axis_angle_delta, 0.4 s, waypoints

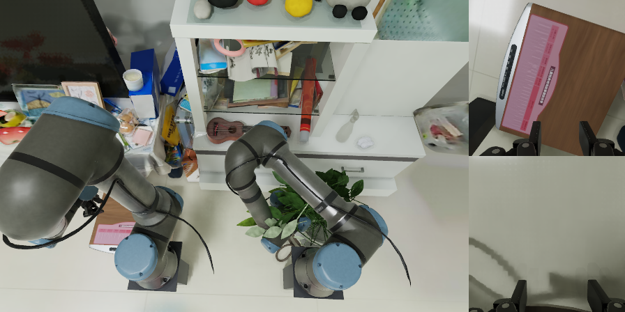R 231 -237 36, -19 -20 -96, 98 0 -20, 60. L 207 544 399, -2 -12 -99, 94 32 -6, 40. Camera -87 2 1426, 47 2 -88, 4 -100 0

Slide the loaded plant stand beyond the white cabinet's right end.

right position: -0.2 -3.2 0.0; rotation: -0.90 0.43 0.07 0.7
left position: 0.0 0.0 0.0; gripper: 4.0
